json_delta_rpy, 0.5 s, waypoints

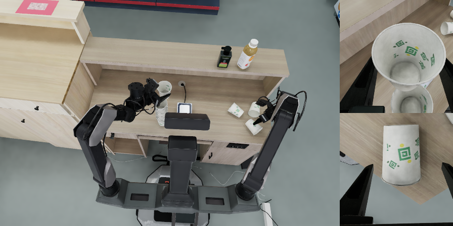R 367 -491 90, 2 28 -96, 52 -82 -22, 82. L 405 81 344, 65 -70 -29, -74 -67 -5, 65. Camera -142 45 1158, 46 0 -89, 2 -100 1

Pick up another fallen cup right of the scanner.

{"right": {"position": {"x": -2.6, "y": 12.8, "z": -32.0}, "rotation": {"roll": 0.1, "pitch": 0.5, "yaw": 0.2}}, "left": {"position": {"x": -23.4, "y": 16.7, "z": -9.3}, "rotation": {"roll": 0.7, "pitch": 3.9, "yaw": 3.4}, "grip": 0.52}}
